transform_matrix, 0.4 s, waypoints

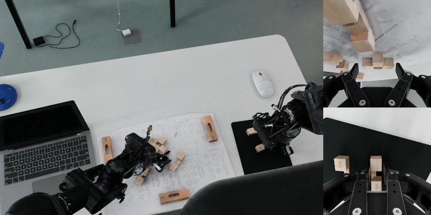R 353 -338 21, 0 0 -100, -98 -21 0, 26. L 407 30 21, 48 -52 -70, 73 68 0, 81. Camera 85 72 964, 44 -7 -90, -16 -99 0
right matrix: 0.214 -0.977 0.004 0.353 -0.977 -0.214 0.000 -0.338 0.000 -0.004 -1.000 0.021; gripper: 0.026
left matrix: -0.482 0.731 0.484 0.407 0.511 0.683 -0.522 0.030 -0.712 -0.004 -0.702 0.021; gripper: 0.081

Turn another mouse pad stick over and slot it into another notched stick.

right matrix: 0.217 -0.976 0.007 0.354 -0.976 -0.217 0.005 -0.337 -0.003 -0.008 -1.000 0.020; gripper: 0.004
left matrix: -0.629 0.640 0.442 0.393 0.256 0.707 -0.659 0.034 -0.734 -0.301 -0.609 0.115; gripper: 0.088
